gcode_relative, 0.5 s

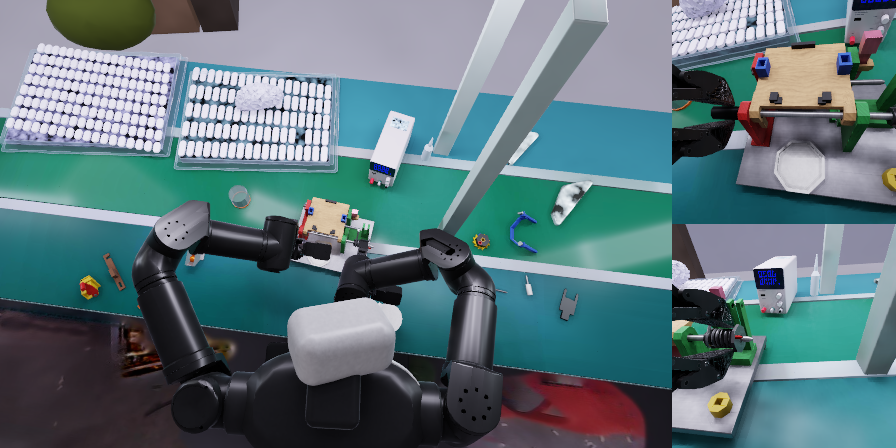R 438 -67 105, 79 -13 -61, -60 10 -80, 27. L 482 155 106, 51 -1 -86, -85 14 -50, 18. Camera 49 -5 1389, 34 2 -94, 5 -100 0

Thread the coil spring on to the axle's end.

T1 G91 G1 X2.6 Y0.1 Z0.8 A3.5 B18.9 C0.1 S0.0
T2 G91 G1 X0.0 Y0.0 Z0.0 A0.0 B0.0 C0.0 S0.0
